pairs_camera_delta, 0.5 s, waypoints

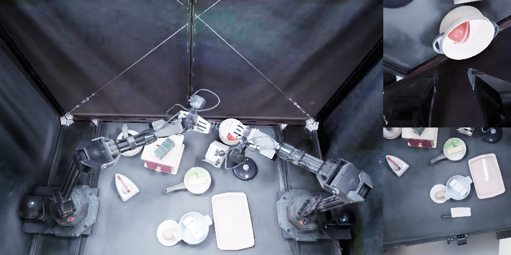R 220 27 1215, 0 -1 100, -87 -50 0, 40. L 61 -33 1259, 53 -17 83, -81 -38 44, 66. Camera 1242, 2 -45 -89

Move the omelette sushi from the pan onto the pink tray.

R: position x=-35 y=+13 z=-57 rotation rx=-1.6 ry=+3.7 rz=+7.5 grip=+1 | L: position x=-55 y=+2 z=-28 rotation rx=-0.1 ry=-0.6 rz=-0.5 grip=+1
